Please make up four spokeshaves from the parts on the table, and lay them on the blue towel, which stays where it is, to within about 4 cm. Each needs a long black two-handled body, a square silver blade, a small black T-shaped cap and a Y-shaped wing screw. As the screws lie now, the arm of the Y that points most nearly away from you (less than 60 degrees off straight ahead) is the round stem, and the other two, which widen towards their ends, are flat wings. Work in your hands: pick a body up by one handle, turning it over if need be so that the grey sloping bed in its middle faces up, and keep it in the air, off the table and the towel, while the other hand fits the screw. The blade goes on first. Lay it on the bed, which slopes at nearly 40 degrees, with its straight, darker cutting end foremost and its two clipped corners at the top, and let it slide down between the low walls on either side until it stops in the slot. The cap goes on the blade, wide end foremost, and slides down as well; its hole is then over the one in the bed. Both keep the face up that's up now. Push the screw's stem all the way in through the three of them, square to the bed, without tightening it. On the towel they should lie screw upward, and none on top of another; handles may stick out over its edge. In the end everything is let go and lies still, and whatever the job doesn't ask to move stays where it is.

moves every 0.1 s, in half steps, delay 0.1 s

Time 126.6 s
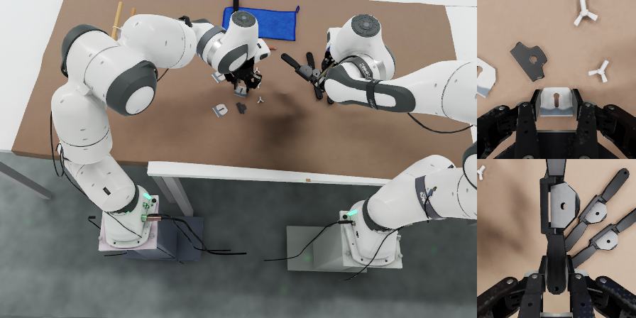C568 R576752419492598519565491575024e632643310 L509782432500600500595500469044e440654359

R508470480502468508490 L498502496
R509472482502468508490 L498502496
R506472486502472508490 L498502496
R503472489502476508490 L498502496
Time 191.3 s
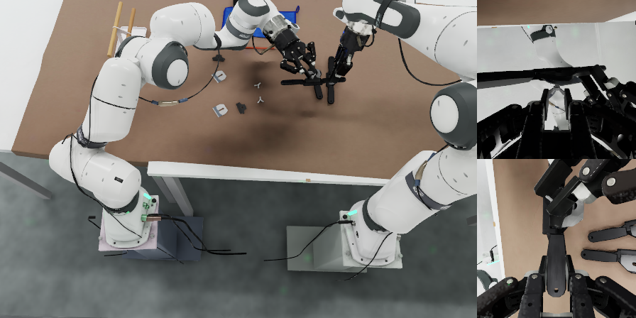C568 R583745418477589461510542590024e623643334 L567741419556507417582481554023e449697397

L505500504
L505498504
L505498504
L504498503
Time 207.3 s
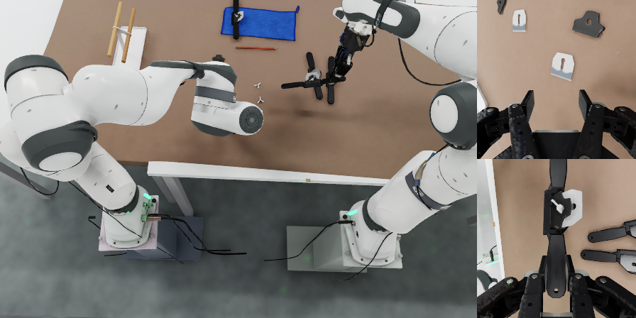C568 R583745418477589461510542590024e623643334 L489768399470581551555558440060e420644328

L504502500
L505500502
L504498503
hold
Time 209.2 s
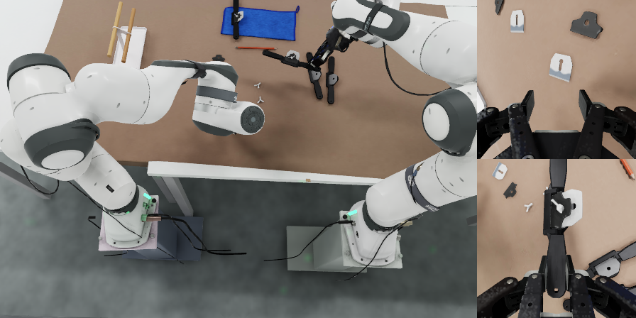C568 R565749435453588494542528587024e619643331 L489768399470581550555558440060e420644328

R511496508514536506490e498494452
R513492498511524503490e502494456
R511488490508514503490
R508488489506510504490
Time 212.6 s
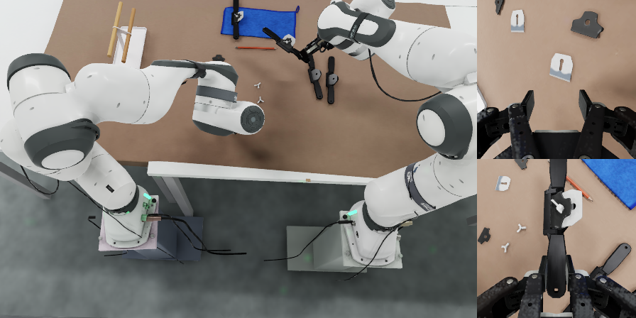C568 R557749447454587517566521572024e615643332 L489768399470581550555558440060e420644328

R442512584503536487490
R458508559502528490490
R455506561503528492490
R455504566504532491490
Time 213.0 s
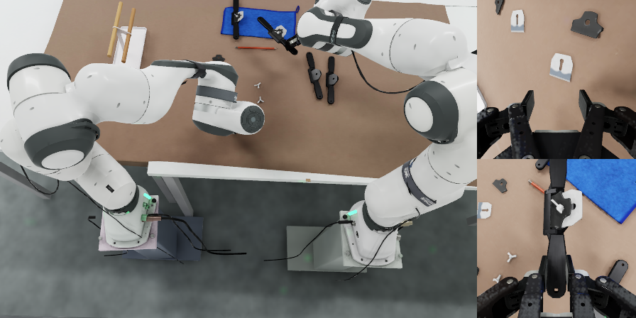C568 R549751457461589525577517561024e611646342 L489768399470581550555558440060e420644328

R451502572504534491490
R443504578504536491490
R442506584506538490490
R445506586507538492490
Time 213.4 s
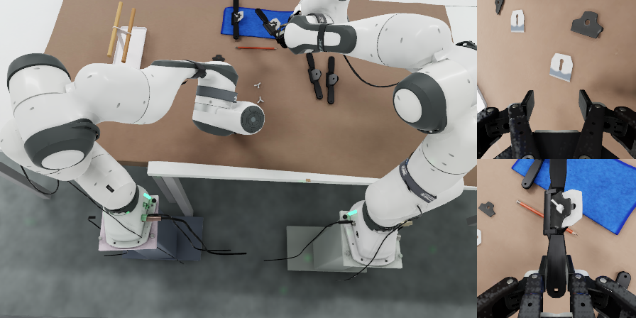C568 R541752466470590531587512548024e607649349 L489768399470581550555558440060e420644328

R443506587507538492490
R443504590509538491490
R445504591508538489490
R445508591505536488490
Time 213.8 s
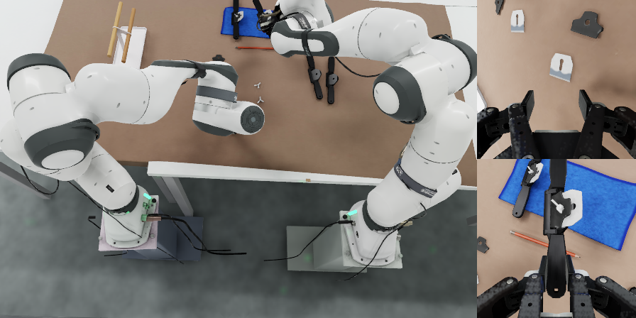C568 R532754477480590538595508531024e600655357 L489768399470581550555558440060e420644328

R446510593505536488490
R449510593507534487490
R459532586508534489490
R467550580508532489490
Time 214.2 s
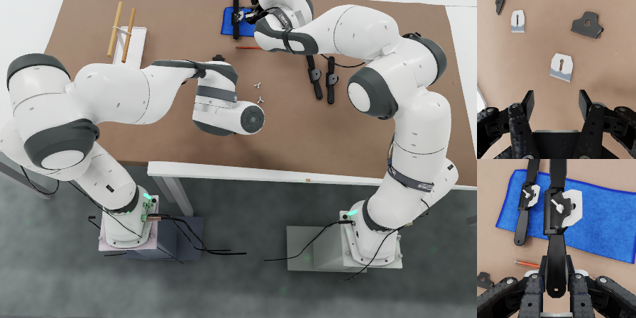C568 R522757488490590542599504514024e589666365 L489768399470581550555558440060e420644328

R480554566508526489490
R492558551507518492490
R503554537507512492490
R512544528506508495490
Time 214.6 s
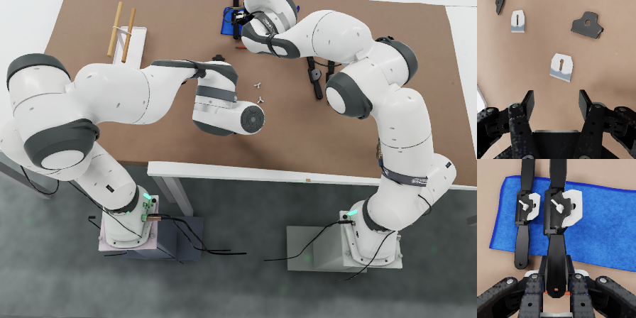C568 R517767493496590543600502506024e582675370 L489768399470581550555558440060e420644328

R515534524507508496490
R513516520507506496490
R512512519507506496490
R510508520508506498490
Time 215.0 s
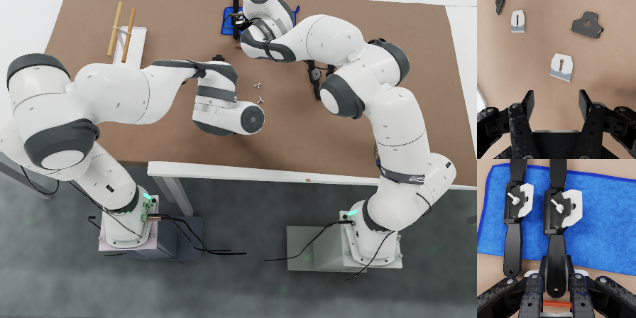C568 R518775494498591542600501504024e580679373 L489768399470581550555558440060e420644328

R510508520508504498490
R510508520508504498490
R511504517507504496490
R511504517507504496490
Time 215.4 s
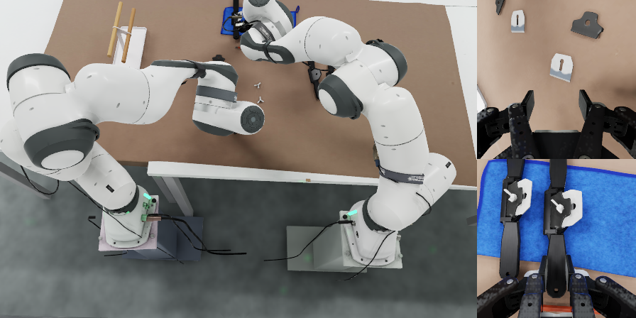C568 R518777494497591542600501505024e579680373 L489768399470581550555558440060e420644328

R511506517507506496490
R511510517508506498490
R511510517508506498490
R513510516507504496490
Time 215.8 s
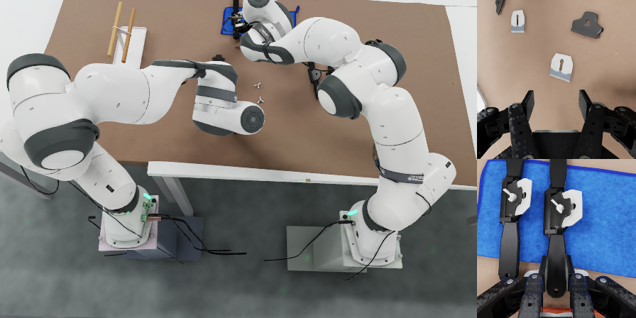C568 R517778495497590543600501504024e579681373 L489768399470581550555558440060e420644328

R514508513507504496490
R514508513505504497490
R514506513505504497490
R514506513505504497490
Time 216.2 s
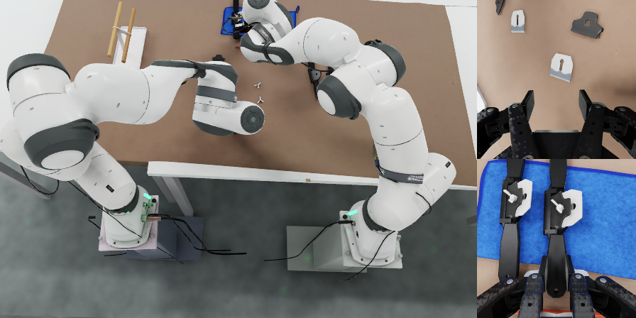C568 R517778495497590544600501504024e579681373 L489768399470581550555558440060e420644328

R513506512505504497490
R513504509
R512504505
R511502503
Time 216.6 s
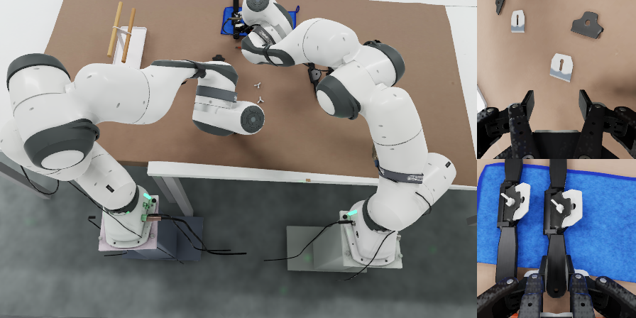C568 R518778496499589546600500503024e579681374 L489768399470581550555558440060e420644328

R507502501
R506502499
R504502498
hold
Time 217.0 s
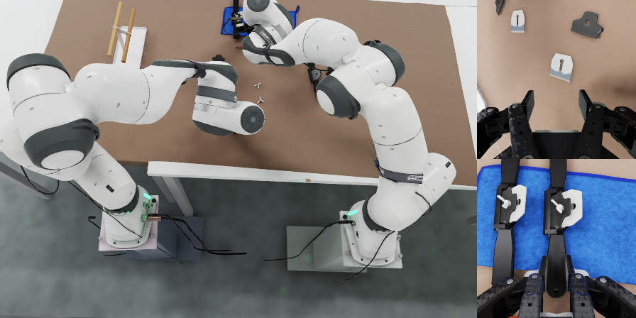C568 R519778497499589546600500503024e579682374 L489768399470581550555558440060e420644328

R503500496497500499514
R501500497497500499514
R501500497497500499514
R499500498497500499508
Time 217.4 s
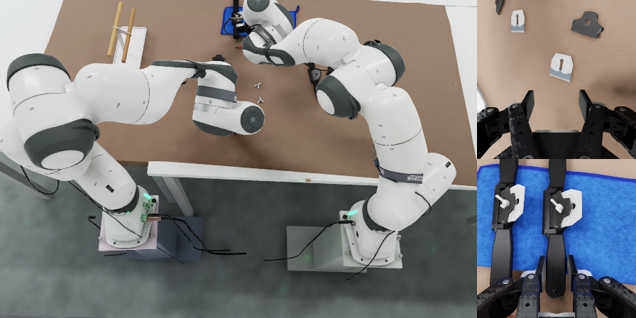C568 R519779497500589546600499502034e579682374 L489768399470581550555558440060e420644328

R494496496
R491496496
R491496496
R491496496
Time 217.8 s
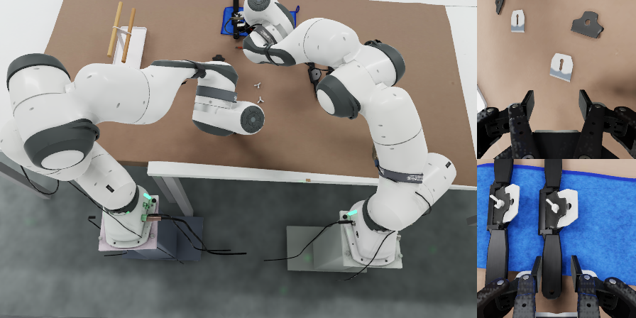C568 R520779497500589545600499502038e579682374 L489768399470581550555558440060e420644328

R492498497
R495498498
hold
R500480491
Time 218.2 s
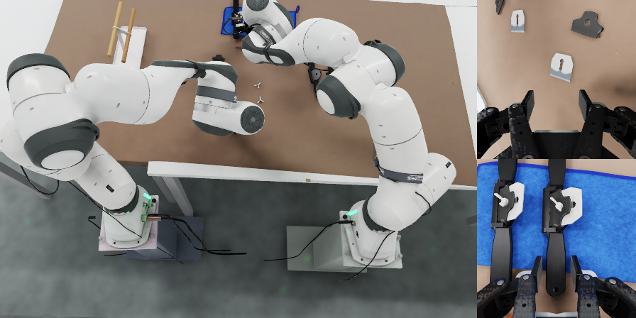C568 R519779496500589545600499502038e579681374 L489768399470581550555558440060e420644328

R502462481
R509432457
R519406432496498500500
R539410410493496499500
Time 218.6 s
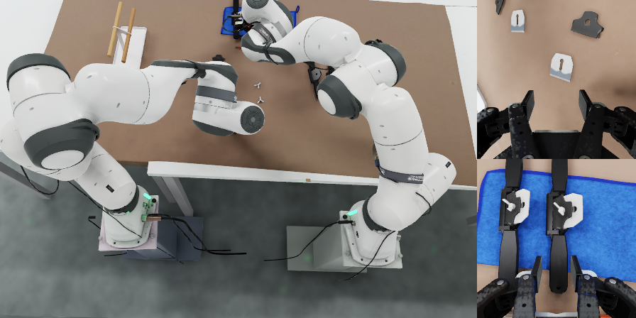C568 R518773496499589546600500502038e580678372 L489768399470581550555558440060e420644328

R562426397490496498500
R576446389487496497500
R565470406490496498500
R567484407490494498500
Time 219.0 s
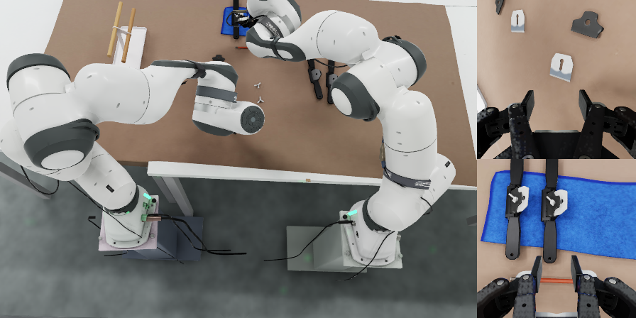C568 R523763487499590543600500503038e585668365 L489768399470581550555558440060e420644328

R569494406490494498500
R576496403491494500500
R564494418492494502500
R568492418493494504500
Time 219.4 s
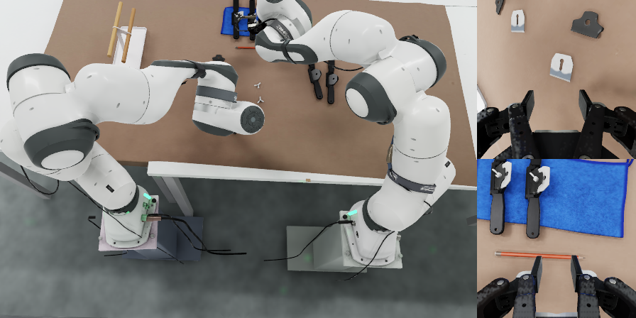C568 R531762478500592539600498504038e590660360 L489768399470581550555558440060e420644328

R574490417493494504500
R581492412493494504500
R566494423494496505500
R567494421494494505500
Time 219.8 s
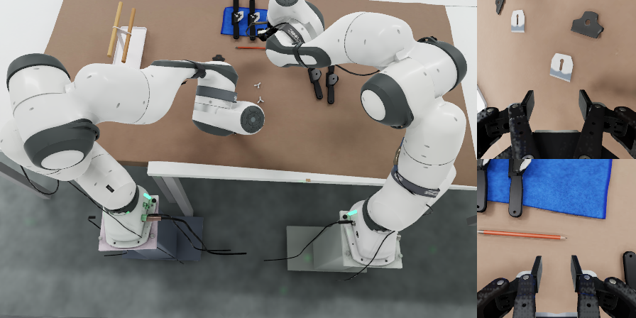C568 R540761468501594535600497506038e597654353 L489768399470581550555558440060e420644328

R569494415492494506500
R577494409492494506500
R562494423492496506500
R564494418493496508500
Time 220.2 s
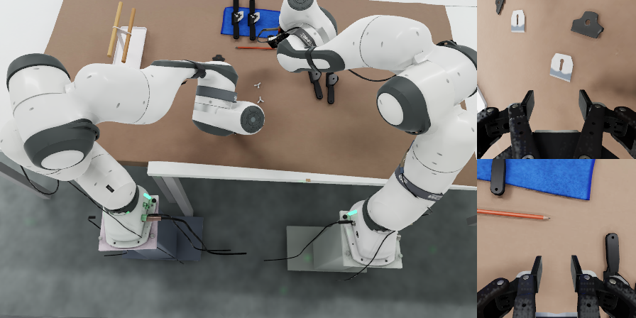C568 R548760461501595532600496508038e602650348 L489768399470581550555558440060e420644328

R566494414492496506500
R573496406490496507500
R560496420492496506500
R565494417492496506500
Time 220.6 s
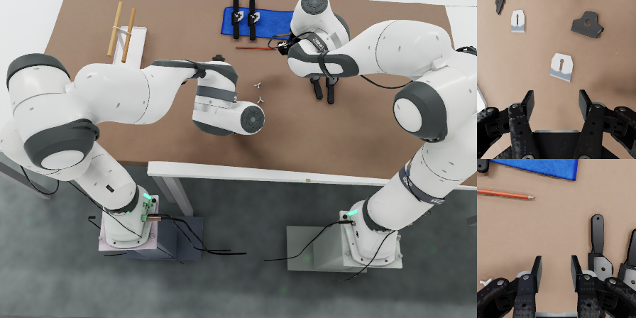C568 R556759453501596529599496510038e608646342 L489768399470581550555558440060e420644328

R569494411492498506500
R577496405490498507500
R565496415490498507500
R565500413490498507500
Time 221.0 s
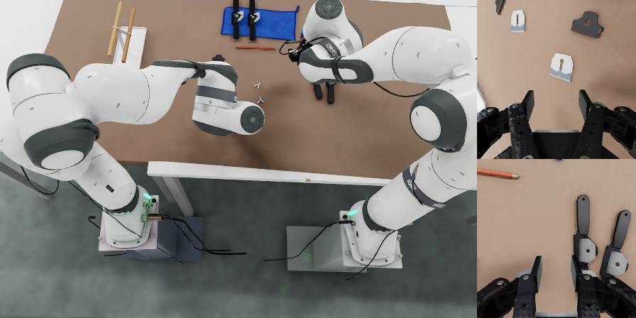C568 R564759445501597526599496512038e614644335 L489768399470581550555558440060e420644328

R566504410490498507500
R568510409492498506500
R556508420492498506500
R546518432495498507500
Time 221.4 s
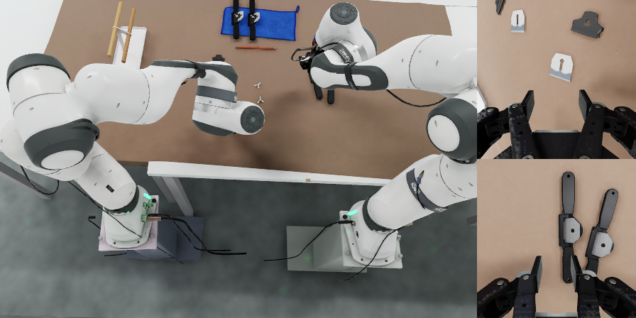C568 R573759437501597523599496513038e619642329 L489768399470581550555558440060e420644328

R538526442495498507500
R533532450495498507500
R527532457496498506500
R518522466497498508500
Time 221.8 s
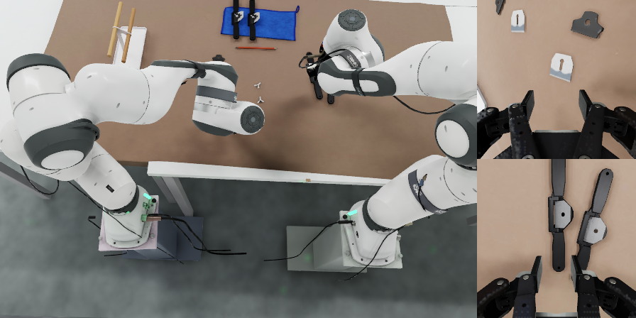C568 R578763432501598519599496514038e622642326 L489768399470581550555558440060e420644328

R510520472500500509500
R507520478500500509500
R504524482500500509500
R503528485500500509500
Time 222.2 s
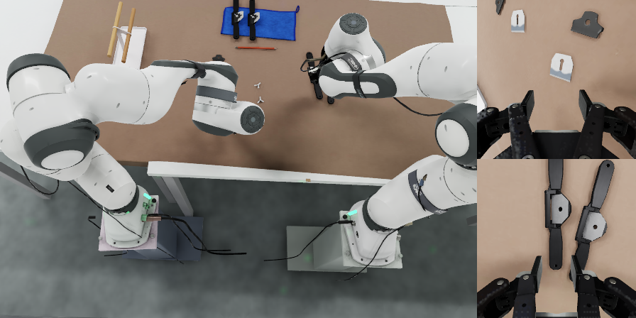C568 R579764431501598519599496514038e622642326 L489768399470581550555558440060e420644328

R504530487500500509500
R503532487499500507500
R503528487499500507500
R503522489499500507500
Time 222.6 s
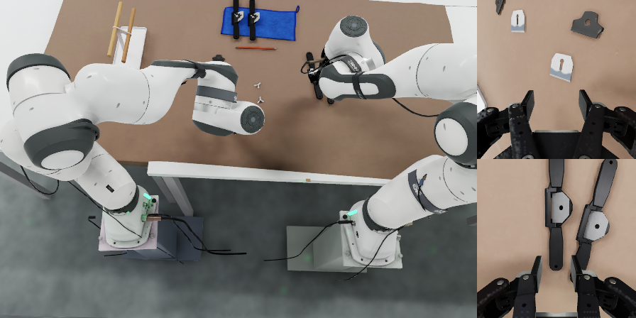C568 R579766430500598519599497515038e622642327 L489768399470581550555558440060e420644328

R503518489501500506500
R503516489501502506500
R505514488501502506500
R504516487501502506500
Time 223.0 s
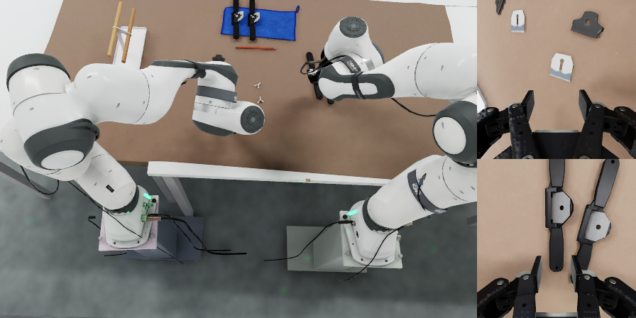C568 R579767431500598519599497515038e621642327 L489768399470581550555558440060e420644328

R504514487501500506500
R503508489
R502502495
R501496497
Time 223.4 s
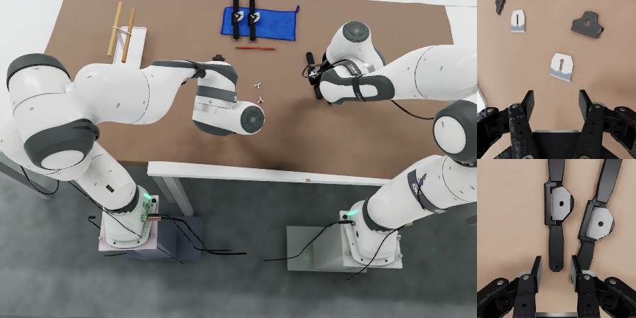C568 R580769429498598519599499514038e622642327 L489768399470581550555558440060e420644328

R499494498
R499494498
R499494498
R499494498
R499494498
R499494498
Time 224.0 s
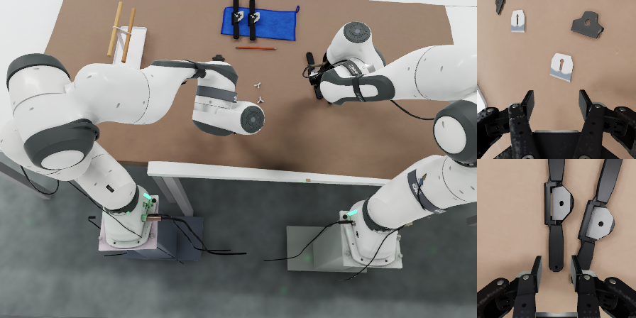C568 R580769429497598520599500515038e622642327 L489768399470581550555558440060e420644328

R499496498
R500500496
R500502496
R500502496
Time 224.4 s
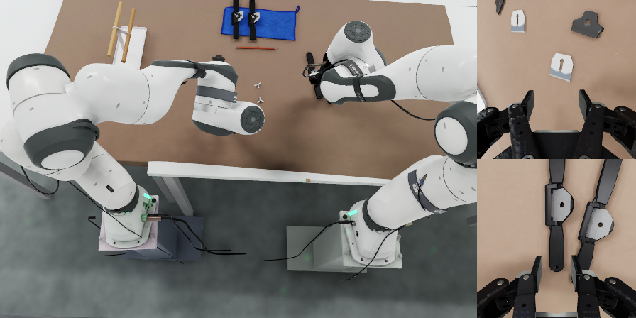C568 R580768429497598520599500515038e622642326 L489768399470581550555558440060e420644328

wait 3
R499518503
R498532505
R499534507
R496542513
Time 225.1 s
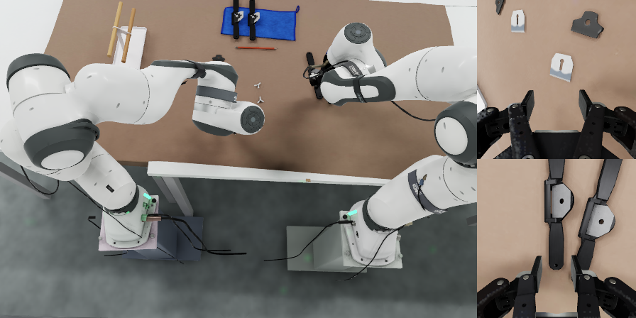C568 R580770428497598519599500515038e622642327 L489768399470581550555558440060e420644328

R496546518
R496548522
R497544521
R498542523
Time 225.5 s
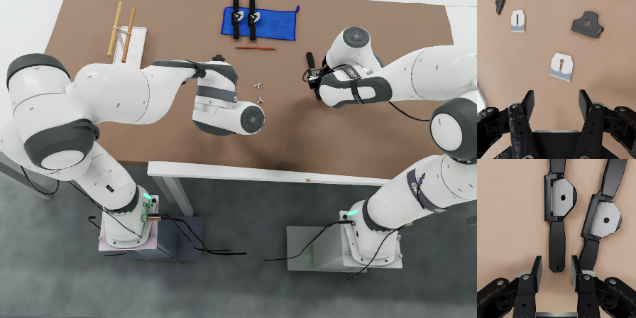C568 R580773428497598519599500515038e620642329 L489768399470581550555558440060e420644328

R498538523
R498530523
R498530523
R498532523
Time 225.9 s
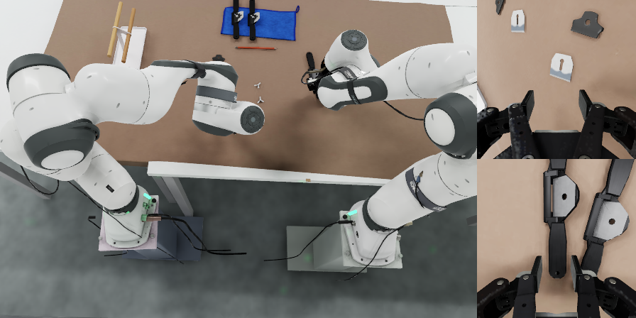C568 R580777428497598519599500515038e619643332 L489768399470581550555558440060e420644328

R498528523
R500526522
R500522522
R500518522
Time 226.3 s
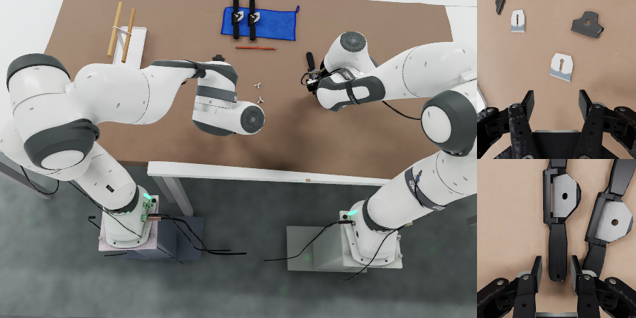C568 R579778429497598519599500515038e618643333 L489768399470581550555558440060e420644328

R499516521
R500516522
R499514521
R500512518
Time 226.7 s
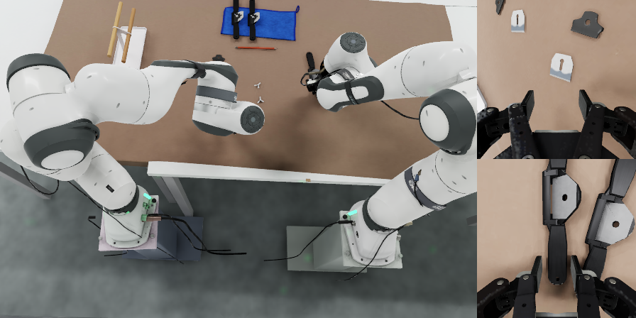C568 R580780430497598519599500515038e617643334 L489768399470581550555558440060e420644328

R498506514
R497500508
R499496503
R499496498
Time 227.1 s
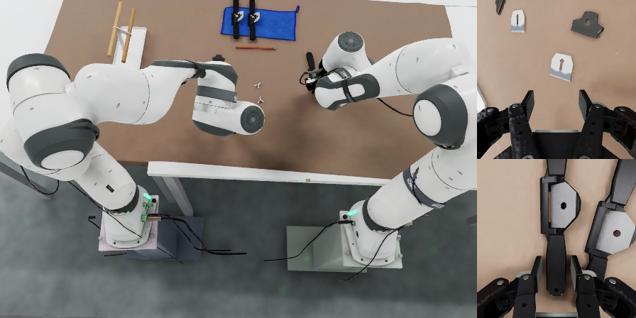C568 R579781432497598520599500515038e615644337 L489768399470581550555558440060e420644328

R500496496
R499496494
R499496494
R499498494
R499498494
R499498494
R499498494
R499498494
R499498494
R499498494
R499498494
R500498496
R502498495
R502498495
R502496495498504501500 L503502510487504493500
R502494495 L505504522476506488500
R501494497 L504504534466510482500
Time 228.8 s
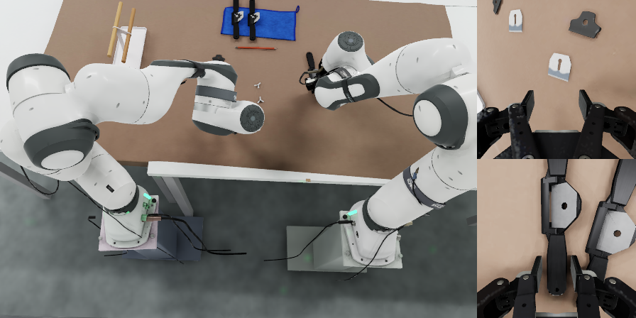C568 R579780431497598519599500514038e615644336 L490769398473584546556553436060e419644329

R500496500 L499502543460510480500
L499502541460512478500
L501504538460512478500
R500502500500502500462 L504510534460512480500
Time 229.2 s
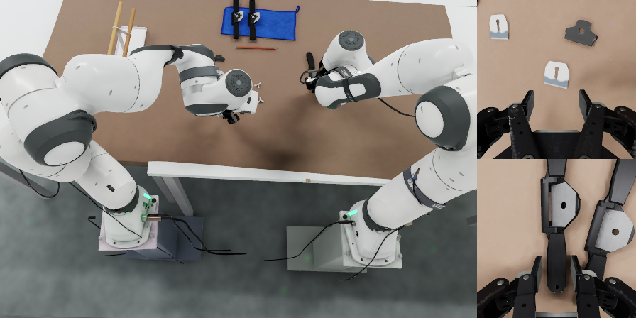C568 R579780431497598519599500514038e616644336 L490769404485595528557531424060e417643330

R500502500500502500462 L505516531459514481500
R500502500500502500464 L509524531460514482500
R500500500500502500476 L515536530460512482500
R500500500500502500476 L518552527472508490500
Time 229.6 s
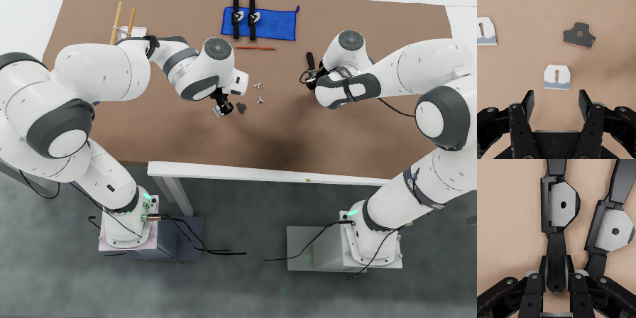C568 R579780431497598519599500514024e616644336 L489769408499600508555507417060e416643333

R500500500500502500476 L519562520483506497500
L522566513490504503500
L522556509493504504500
L521548510493502504500
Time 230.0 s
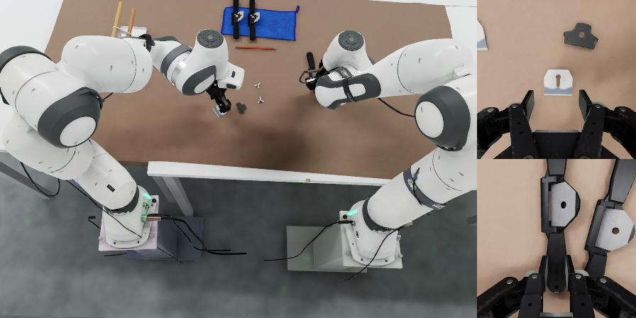C568 R579780431497598519599500513024e616644336 L489774409501600503554502416060e418644337

L519542511495502503500
L517540511
L516542510
L513544509
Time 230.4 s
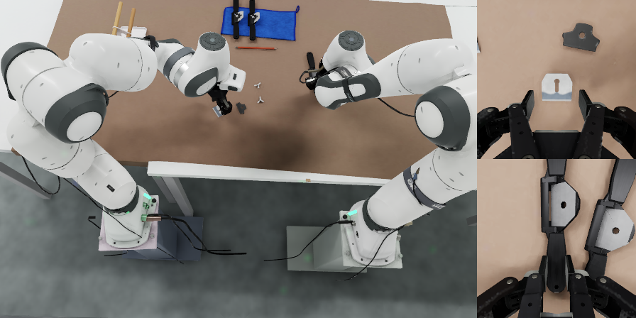C568 R579780431497598519599500513024e616644336 L490777409501600502553501415060e420644339

L513544509
L511540508
L511534508
L511530508
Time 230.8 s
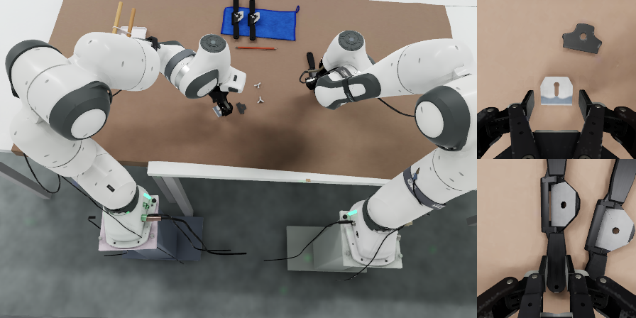C568 R579780431497598519599500513024e616644336 L490779409501600502553501415060e421645341

L511526508
L511526508
L511526508
L511524508
L508520507
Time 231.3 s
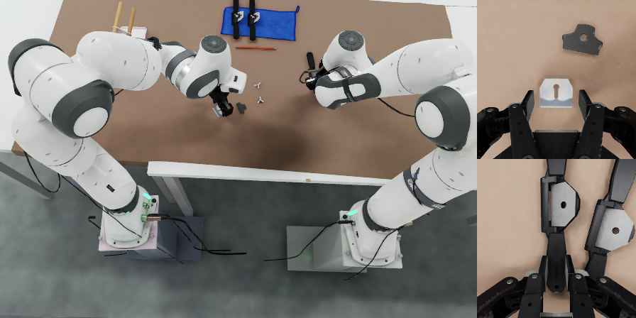C568 R579780431497598519599500513024e616644336 L491780410501600501553501415060e422645342

L505514504
L502506504
hold
L495498498
